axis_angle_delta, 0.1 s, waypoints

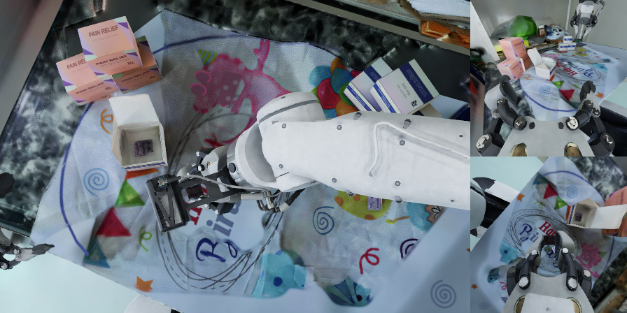R 311 63 159, -17 56 -81, 92 39 8, 23. L 270 316 124, 62 -78 6, -78 -62 0, 120. Camera 217 -8 921, 20 1 -98, 7 -100 0

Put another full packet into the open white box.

right position: 0.3 0.4 -0.2; rotation: 0.00 -0.13 -0.99 0.2; gripper: 0.0
left position: 0.0 0.0 0.0; rotation: 0.94 0.07 -0.35 0.1
